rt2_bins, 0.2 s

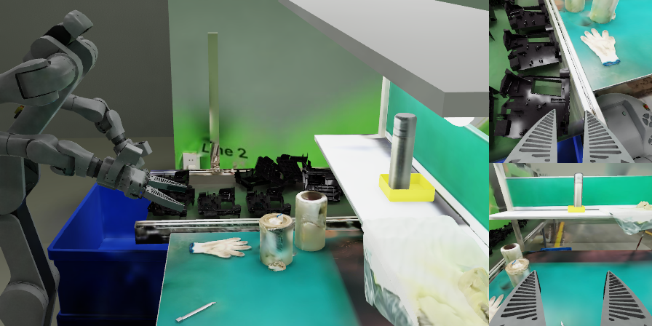R 334 -261 362, 92 0 -38, -1 -100 -1, 119. L 174 368 111, 48 -16 -86, -30 -95 1, 48. Camera 440 -1764 1007, 5 94 -34, 100 -5 0

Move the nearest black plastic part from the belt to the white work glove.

0 128 128 128 128 128 128 2 128 128 128 128 128 128 154
